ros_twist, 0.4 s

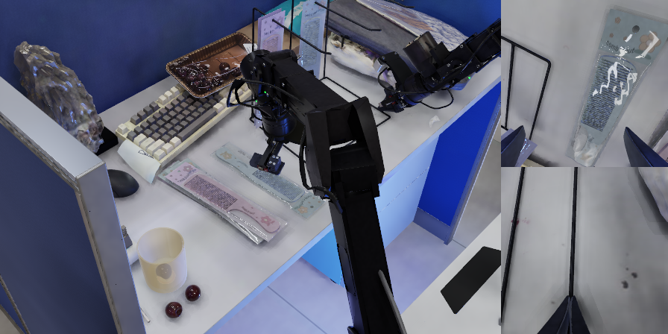R 420 -257 12, 61 10 -78, -5 -98 -17, 4. L 418 77 84, 8 -29 -95, -31 90 -30, 87. Camera -135 694 843, 52 -49 -70, -69 -73 0

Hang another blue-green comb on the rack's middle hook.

right_twist: {linear: {x: 0.000, y: 0.000, z: 0.000}, angular: {x: 0.00, y: 0.00, z: 0.00}}
right_gripper: {position: 0.000}
left_twist: {linear: {x: -0.016, y: 0.013, z: -0.016}, angular: {x: 0.36, y: -0.01, z: -0.36}}
left_gripper: {position: 0.088}
